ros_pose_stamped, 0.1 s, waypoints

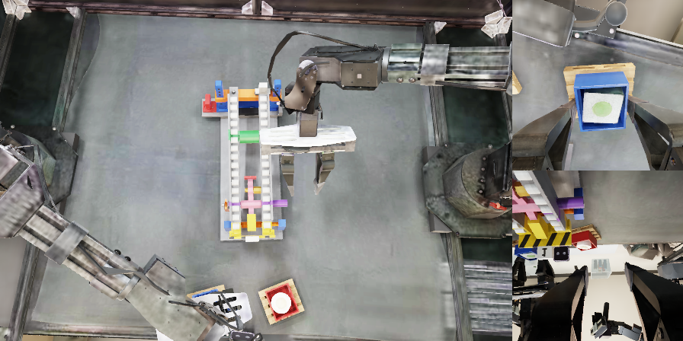R -45 -97 156, -61 -4 -79, 7 -100 0, 36. L -252 66 50, 3 4 -100, -29 96 3, 48. Camera -209 -11 784, 29 0 -96, 3 -100 1
right_pose: {position: {x: -0.0452, y: -0.0965, z: 0.1556}, orientation: {x: 0.945, y: 0.034, z: -0.324, w: 0.010}}
right_gripper: {position: 0.0358}
left_pose: {position: {x: -0.2518, y: 0.0663, z: 0.0497}, orientation: {x: -0.146, y: 0.989, z: 0.017, w: 0.016}}
left_gripper: {position: 0.0478}

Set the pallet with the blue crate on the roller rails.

right_pose: {position: {x: -0.0449, y: -0.0963, z: 0.1553}, orientation: {x: 0.944, y: 0.032, z: -0.327, w: 0.007}}
left_pose: {position: {x: -0.2565, y: 0.0602, z: 0.0652}, orientation: {x: -0.144, y: 0.990, z: 0.001, w: 0.000}}
left_gripper: {position: 0.0043}
